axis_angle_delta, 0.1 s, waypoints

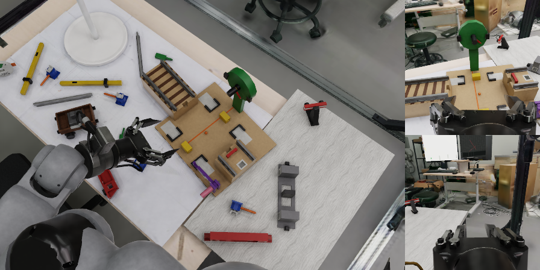R 400 -285 131, 93 26 -28, 26 -96 -2, 37. L 303 325 150, 79 -21 -57, -28 -96 -4, 88. Camera 91 35 1016, 29 24 -93, 64 -77 0

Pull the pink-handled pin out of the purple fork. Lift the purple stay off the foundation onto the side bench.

right position: -1.7 5.1 -1.0; rotation: 0.41 -0.90 0.16 0.2; gripper: 3.0
